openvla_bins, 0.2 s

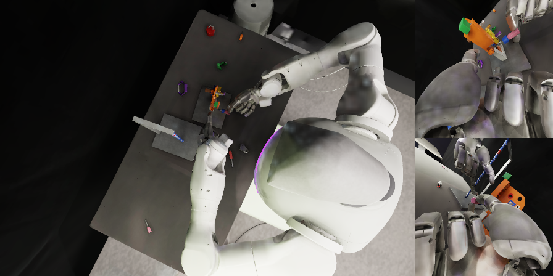R 92 -113 987, -70 67 -26, 8 -28 -96, 11, tips -47 -78 195, -46 -94 195, -29 -70 100, -9 -76 95, 8 -85 85. L 14 -79 954, 28 -87 40, -9 39 92, 58, tips -53 63 197, -51 132 197, -23 78 97, -4 79 90, 17 85 83. Camera 1089, 0 -9 -100

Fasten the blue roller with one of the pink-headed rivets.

127 128 128 128 128 128 0 128 128 128 128 128 128 128 128 128 128 128 128 128 128 128 128 128 128 128 128 128 157 128 128 128 128 128 128 128 128 128 128 128 128 128 128 128
